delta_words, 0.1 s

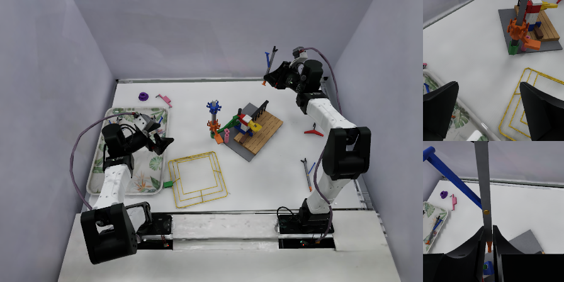R 230 695 705, -56 18 81, 78 45 44, 9. L -180 758 477, 73 14 66, 67 -1 -74, 82. Camera 959, 0 87 50, 100 0 0

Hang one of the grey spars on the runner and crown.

R left 38 up 36 near 18 tipaway 13 ccw 8 tipleft 2 close 9 L right 0 open 1
